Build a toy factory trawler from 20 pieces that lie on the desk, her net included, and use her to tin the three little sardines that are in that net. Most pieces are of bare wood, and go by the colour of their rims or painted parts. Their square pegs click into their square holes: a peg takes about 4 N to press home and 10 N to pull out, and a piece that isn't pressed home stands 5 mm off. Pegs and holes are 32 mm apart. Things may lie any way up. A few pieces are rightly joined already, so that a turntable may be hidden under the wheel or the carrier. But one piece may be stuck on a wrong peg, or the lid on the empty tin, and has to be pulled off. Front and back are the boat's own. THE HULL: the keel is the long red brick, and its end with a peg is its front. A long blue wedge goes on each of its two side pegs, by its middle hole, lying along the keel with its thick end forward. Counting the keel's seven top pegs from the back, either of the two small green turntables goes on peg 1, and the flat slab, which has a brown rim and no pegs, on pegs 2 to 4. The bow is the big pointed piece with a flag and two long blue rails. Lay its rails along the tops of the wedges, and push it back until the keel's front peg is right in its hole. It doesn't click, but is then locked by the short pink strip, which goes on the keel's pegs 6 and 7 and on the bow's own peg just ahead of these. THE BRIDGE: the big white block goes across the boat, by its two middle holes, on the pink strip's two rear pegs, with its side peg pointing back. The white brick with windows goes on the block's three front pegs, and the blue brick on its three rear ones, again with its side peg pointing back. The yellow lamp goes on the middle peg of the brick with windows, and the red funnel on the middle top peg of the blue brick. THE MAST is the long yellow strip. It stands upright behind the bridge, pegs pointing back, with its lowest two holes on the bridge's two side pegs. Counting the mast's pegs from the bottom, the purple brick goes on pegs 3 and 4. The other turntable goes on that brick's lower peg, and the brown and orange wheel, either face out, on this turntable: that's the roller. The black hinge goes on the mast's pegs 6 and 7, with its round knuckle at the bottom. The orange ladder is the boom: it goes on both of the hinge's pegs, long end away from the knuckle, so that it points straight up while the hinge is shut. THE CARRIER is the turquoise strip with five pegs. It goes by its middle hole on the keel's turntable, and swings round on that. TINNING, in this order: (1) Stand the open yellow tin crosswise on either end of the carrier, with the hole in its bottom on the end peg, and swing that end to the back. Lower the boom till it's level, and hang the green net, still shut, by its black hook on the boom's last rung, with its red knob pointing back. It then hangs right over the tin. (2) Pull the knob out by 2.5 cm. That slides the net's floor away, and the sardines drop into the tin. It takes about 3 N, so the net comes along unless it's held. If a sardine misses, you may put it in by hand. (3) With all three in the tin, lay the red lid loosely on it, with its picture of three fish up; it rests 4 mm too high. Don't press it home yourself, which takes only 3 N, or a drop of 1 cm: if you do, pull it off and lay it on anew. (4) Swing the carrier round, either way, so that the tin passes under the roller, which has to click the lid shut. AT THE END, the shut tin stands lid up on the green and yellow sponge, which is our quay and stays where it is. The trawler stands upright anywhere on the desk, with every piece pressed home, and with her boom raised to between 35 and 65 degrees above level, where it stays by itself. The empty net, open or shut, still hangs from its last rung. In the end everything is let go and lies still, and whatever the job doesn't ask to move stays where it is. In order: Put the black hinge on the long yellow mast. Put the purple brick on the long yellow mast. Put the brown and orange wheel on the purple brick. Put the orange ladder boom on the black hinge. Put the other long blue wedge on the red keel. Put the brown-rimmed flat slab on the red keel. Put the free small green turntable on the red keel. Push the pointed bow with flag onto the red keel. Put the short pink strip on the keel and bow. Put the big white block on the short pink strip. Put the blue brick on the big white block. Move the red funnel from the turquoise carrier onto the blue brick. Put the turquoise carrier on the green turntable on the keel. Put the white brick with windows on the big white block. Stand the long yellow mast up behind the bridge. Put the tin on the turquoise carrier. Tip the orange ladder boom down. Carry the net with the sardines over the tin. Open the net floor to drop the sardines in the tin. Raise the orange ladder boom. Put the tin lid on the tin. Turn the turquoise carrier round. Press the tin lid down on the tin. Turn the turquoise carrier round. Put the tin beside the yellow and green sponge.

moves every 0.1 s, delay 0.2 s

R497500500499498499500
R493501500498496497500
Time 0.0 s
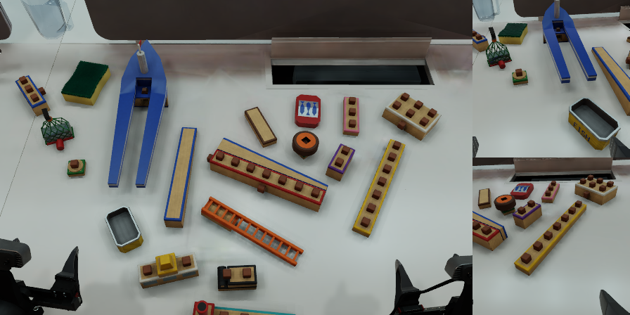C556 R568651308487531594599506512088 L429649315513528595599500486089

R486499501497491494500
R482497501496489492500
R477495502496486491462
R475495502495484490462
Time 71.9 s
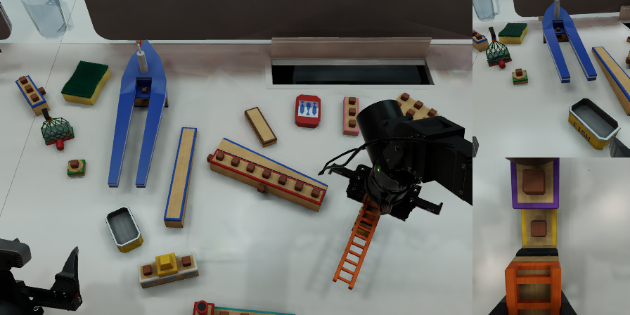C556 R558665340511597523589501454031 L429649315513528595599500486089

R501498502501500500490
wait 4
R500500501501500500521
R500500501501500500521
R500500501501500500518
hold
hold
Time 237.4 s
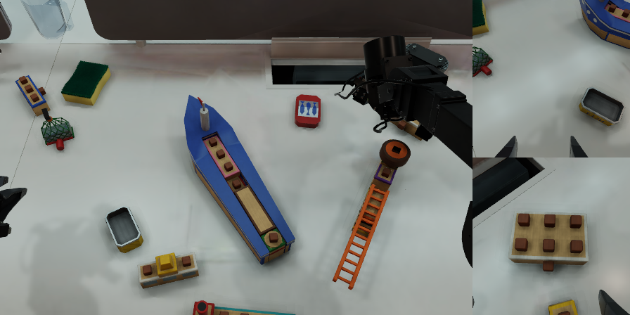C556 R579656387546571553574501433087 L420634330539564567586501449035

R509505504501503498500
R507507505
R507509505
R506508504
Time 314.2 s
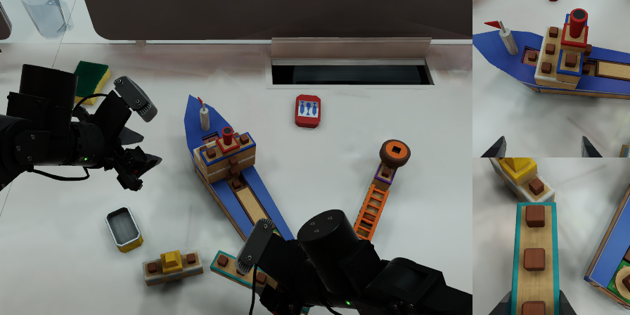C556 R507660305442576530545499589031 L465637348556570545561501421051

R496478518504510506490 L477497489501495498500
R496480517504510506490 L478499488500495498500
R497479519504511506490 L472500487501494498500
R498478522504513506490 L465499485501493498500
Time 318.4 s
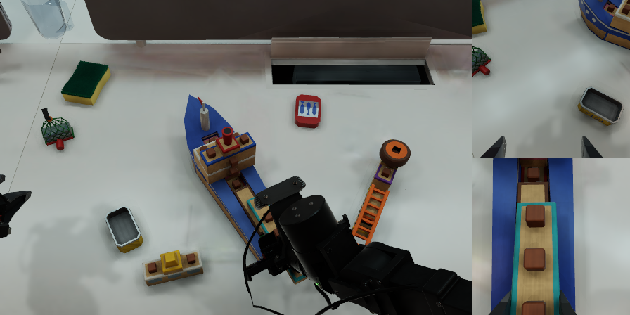C556 R515662325471574560589498545031 L420634330539564566586500449051

R493491504502499504490
R493491504503499504490
R493490504503499504490
R493490504503499504490
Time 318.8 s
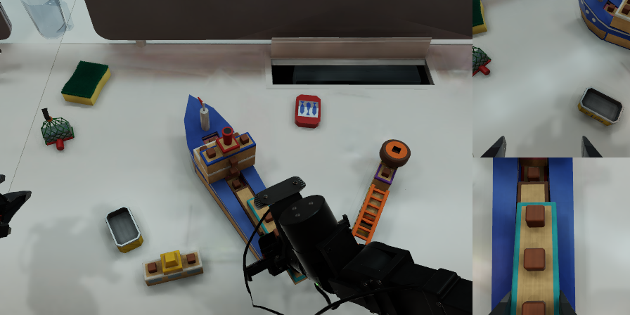C556 R515662325471574560589498545031 L420634330539564566586500449051

R493491504502499504490
R493491504503499504490
R493490504503499504490
R493490505503499505490
R493493503502499504490
R494496503502499503490
R495497502502499503490
R493496503502499504490
R492495503502499505490
R493495503502499505490
R493494503502499504490
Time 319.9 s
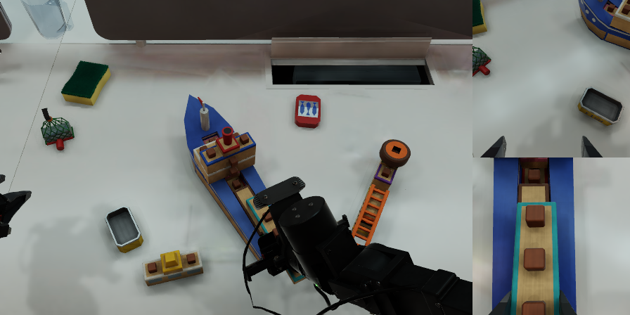C556 R515662325470573561589499545031 L420634330539564566586500449051

R494495502501499503490
R494494502501499503490
R494495502501499503490
R494495502501499503490
R494495502501499503490
R494495502501499503490
R494495502501499503490
R494495502501499503490
R495495502501499503490
R496495502502499502490
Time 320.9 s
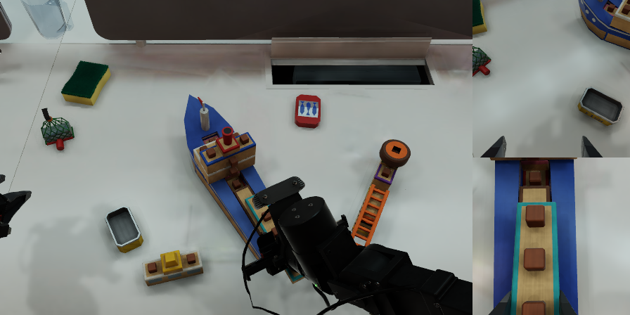C556 R514662325469573561589499545031 L420634330539564566586500449051

R497495502
R497495502
R497495503
R498495503
R498495503
R498495503
R498495503
R498495503
R498495503
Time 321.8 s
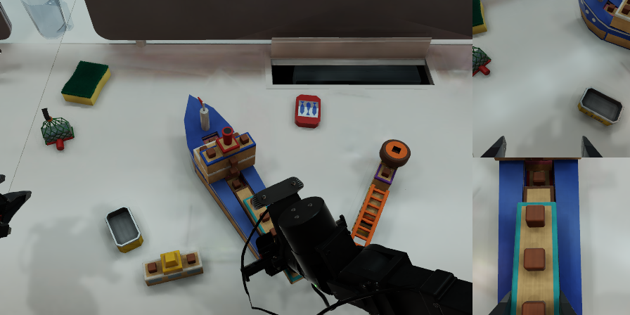C556 R514662325468573561589500546031 L420634330539564566586500449051

R498495503
R499496502
R500497502
R500497502
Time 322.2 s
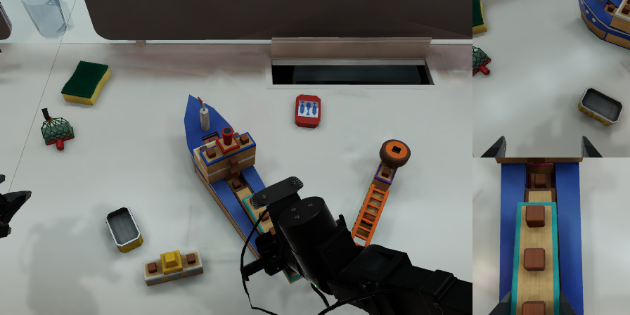C556 R513662325468572561589500546031 L420634330539564566586500449051

R500497502
R499498501
R499497501
R499498501
R500498501
R500498502501499500490
R501498502501497499490
R500498502
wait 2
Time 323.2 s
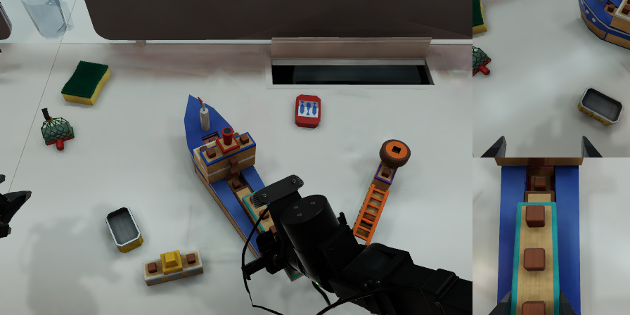C556 R514661326467572561588499548031 L420634330539564566586500449051

hold
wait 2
R501499499501501500490
R502501498
R503503497
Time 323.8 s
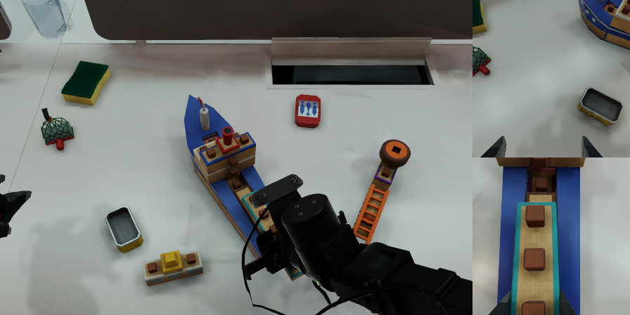C556 R513661326467572561587499549031 L420634330539564566586500449051

R503505498
R502504499
R501502500
R501503500
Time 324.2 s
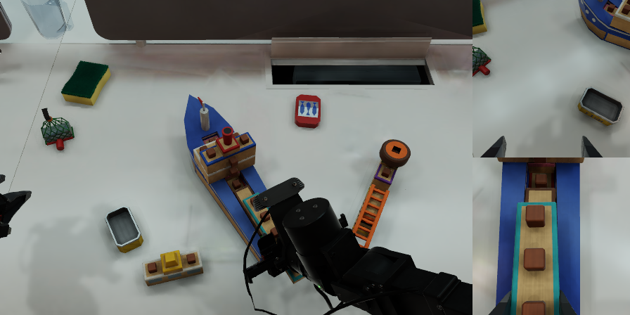C556 R514662325467571562587499549031 L420634330539564566586500449051

R501504499
R501505499
R501505499
R502505499
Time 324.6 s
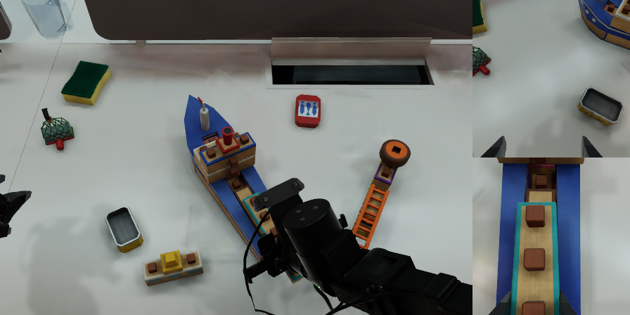C556 R514662325466571562587499549031 L420634330539564566586500449051

R502506499
R502506500
R502506500
R502510499498501498490
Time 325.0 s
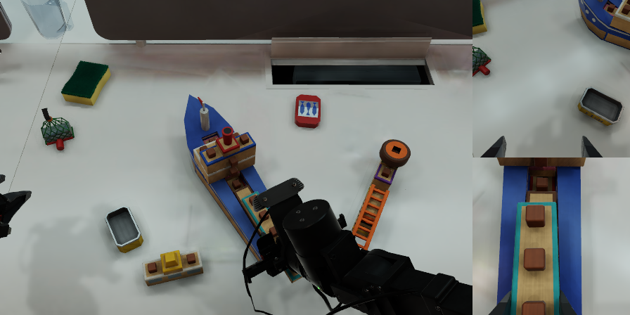C556 R513662326466570563587499549031 L420634330539564566586500449051

R503514498496501497490
R507520492493500495490
R511526485491500493490
R515532480488499491490
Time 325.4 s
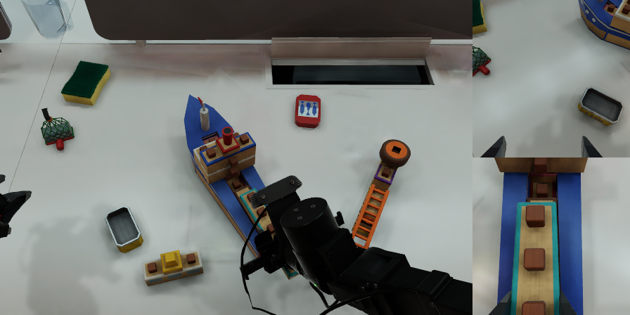C556 R512662327466569564588499548031 L420634330539564566586500449051

R518537476486499489490
R517537476486499489490
R517536477487499489490
R517535477487499490490
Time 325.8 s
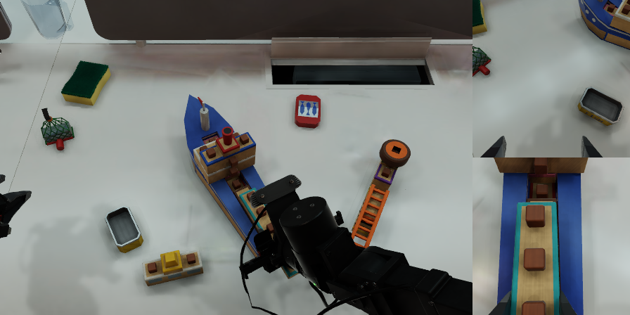C556 R512662327466569563588499548031 L420634330539564566586500449051

R517535477487499490490
R513528482490499492490
R510521488493500495490
R507514492496500497490
R503508497498500499490
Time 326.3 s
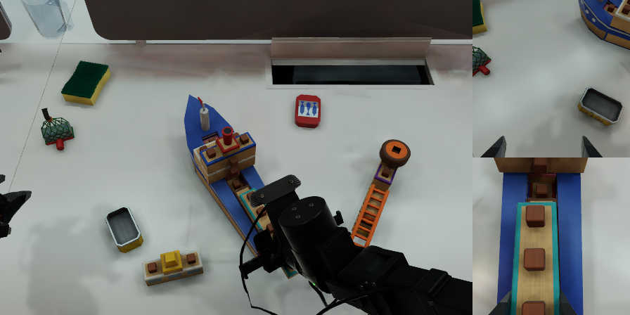C556 R512662327466569564588499548031 L420634330539564566586500449051

R503509496497500498490
R504510496497500498490
R504509495497500498490
R504509495497500498490
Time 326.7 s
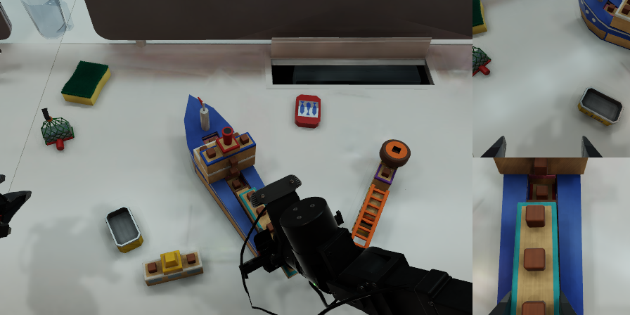C556 R512662327465569564588500548031 L420634330539564566586500449051

R504510495497500498490
R504510495497500498490
R504510495497500498490
R504510495497500498490
R504510495497500497490
R504510495497500497490
R504510495497500497490
R504510495497500497490
R504510495497500497490
R504510495497500497490
R502501498498500498490
R499492500499500499490
R499491500
R499490501
R500492501
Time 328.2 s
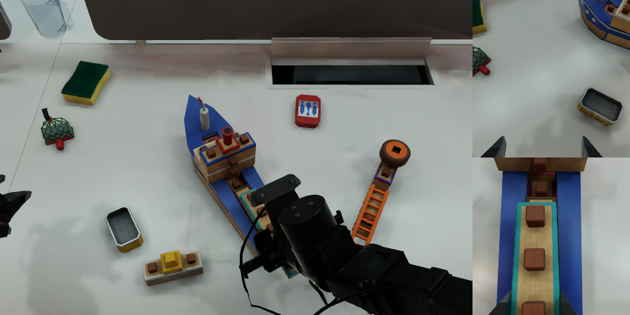C556 R512661327466570563588499548031 L420634330539564566586500449051

R500493500
R499495501
R499496501
R495494496
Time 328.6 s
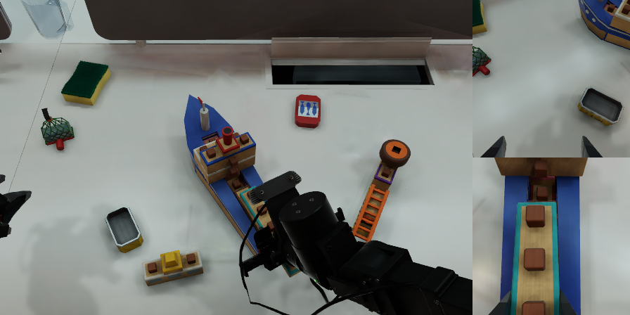C556 R512660327467570563588499548031 L420634330539564566586500449051

R491491492
R489489489
R491490490
R493492492
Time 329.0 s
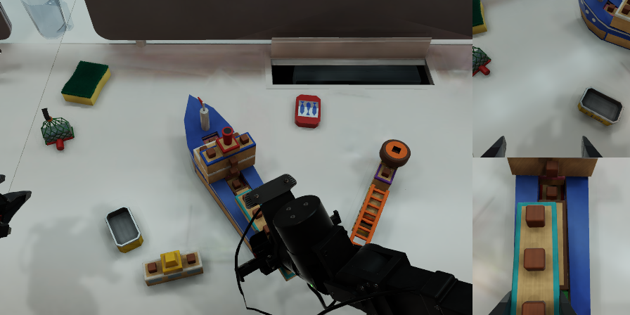C556 R510658324466570562587499550031 L420634330539564566586500449051

R496493496
R497493497
R497493497
R496493496
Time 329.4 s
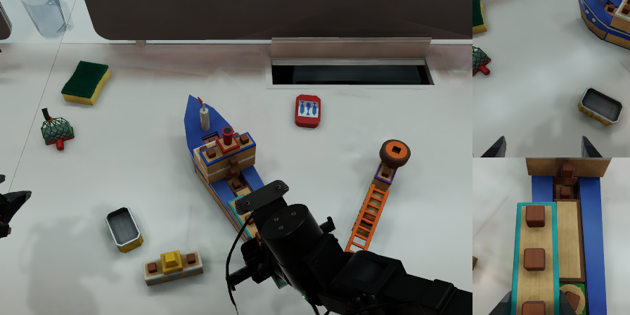C556 R508657321466571562587498549031 L420634330539564566586500449051

R496493497
R496494497
R497494497
R498494499
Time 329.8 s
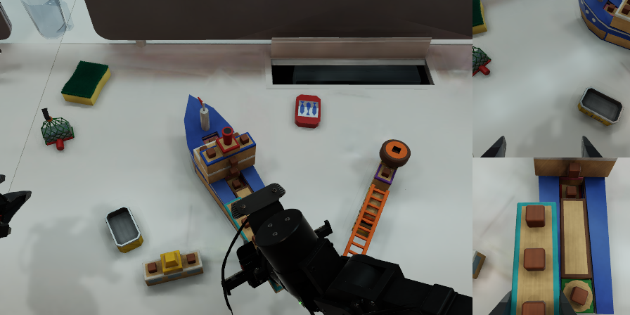C556 R506656319466571562587498549031 L420634330539564566586500449051

R499495501
R500496502
R500496502
R500496502
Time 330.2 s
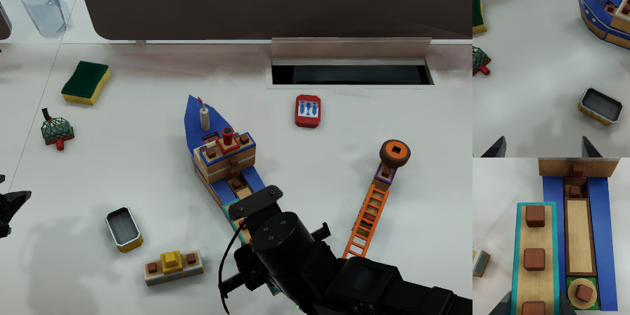C556 R505655318466570562587498549031 L420634330539564566586500449051

R500496502
R500496502
R500496502
R500497501
R500498501
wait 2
R503501505
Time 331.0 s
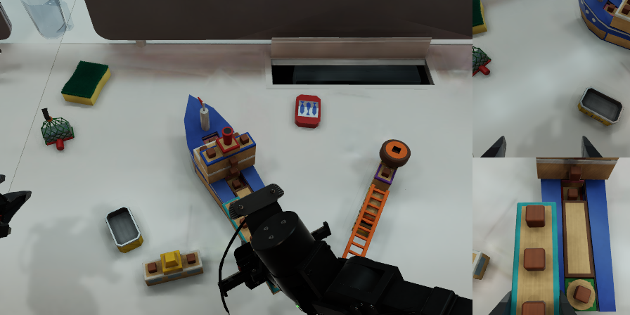C556 R505655319466570563588498548031 L420634330539564566586500449051

R507503510
R509506514500501500490
R510510515
R509511512
R508508510499499500490
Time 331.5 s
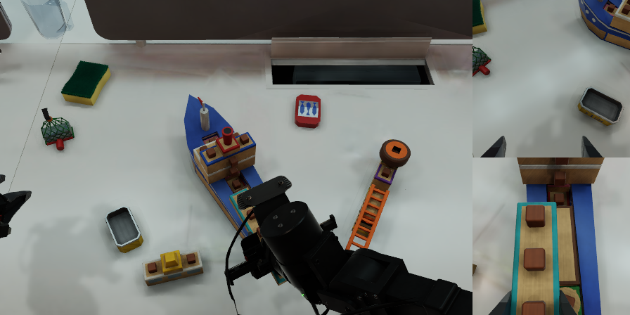C556 R509655323468570564589499546031 L420634330539564566586500449051

R504506507
R503505505
R501503502499501500490
R500501500499503500490
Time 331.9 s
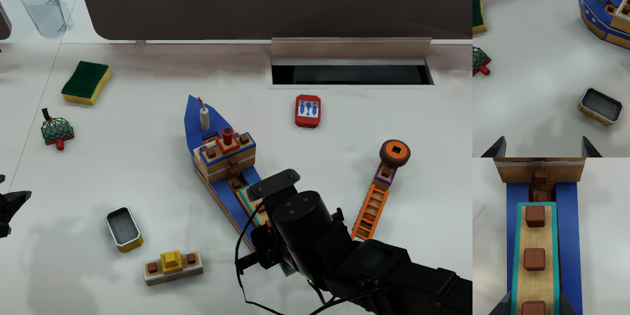C556 R512657327468570564589499545031 L420634330539564566586500449051

R500498499499507500490
R502496499498511500490
R504494498498516499490
R505494498498519499490
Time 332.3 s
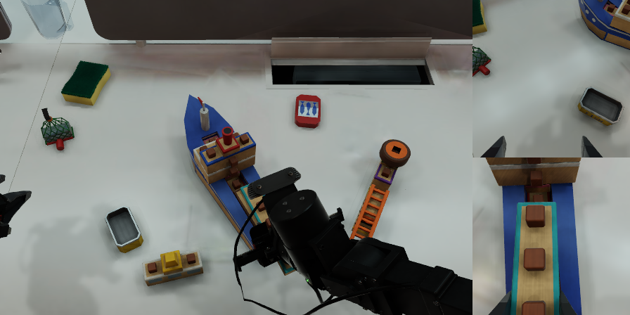C556 R512656327472570565591499541031 L420634330539564566586500449051

R506496497498519499490
R506498498497518499490
R506506498498513499490
R505511498499509498490
